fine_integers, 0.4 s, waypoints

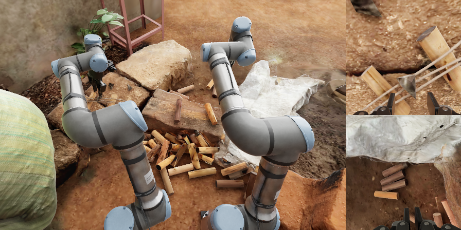R 744 -332 348, 25 -14 -96, -79 55 -28, 11. L 664 409 232, -17 16 -97, -70 -71 1, 46. Camera -103 31 1100, 57 -4 -82, -3 -100 3
74399,-33190,34810,-13765,26223,-3625,1079,66414,40935,23208,-28133,11567,3410,4639

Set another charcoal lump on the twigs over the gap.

74395,-33194,34835,-13738,26230,-3615,1040,71562,34779,21550,-30075,5321,1654,4668
